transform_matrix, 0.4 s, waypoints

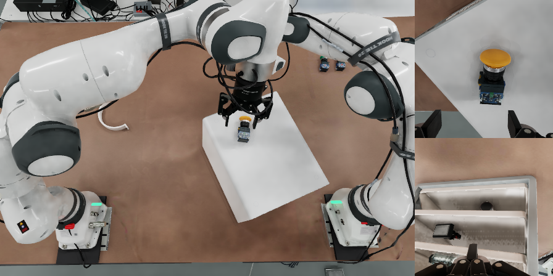R 375 -138 166, -75 9 -65, 10 -96 -25, 0. L 198 -69 364, -38 8 -92, -9 -99 -5, 78. Camera -95 27 1024, 36 0 -93, -1 -100 -1
right matrix: 0.649 0.103 -0.754 0.375 0.252 -0.964 0.085 -0.138 -0.718 -0.245 -0.651 0.166; gripper: 0.000
left matrix: 0.920 -0.091 -0.381 0.198 -0.066 -0.995 0.078 -0.069 -0.386 -0.047 -0.921 0.364; gripper: 0.078

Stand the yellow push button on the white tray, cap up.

right matrix: 0.698 0.139 -0.702 0.402 0.296 -0.949 0.107 -0.157 -0.652 -0.283 -0.704 0.174
left matrix: 0.901 -0.118 -0.418 0.194 -0.104 -0.993 0.055 -0.082 -0.422 -0.006 -0.907 0.368
